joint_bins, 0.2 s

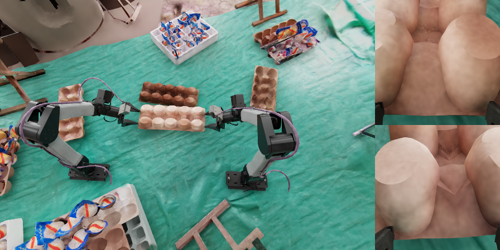R joints 10 105 48 -14 -61 -66, 290 -197 74, 0 89 -46, 100 -2 -4, 70. L joints -12 104 47 -10 61 63, 291 188 75, 0 -90 -45, -100 -1 3, 70. Camera -67 -127 888, 37 4 -93, 6 -100 -2

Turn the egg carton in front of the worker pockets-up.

127 128 126 130 130 130 200 128 127 126 130 127 127 200
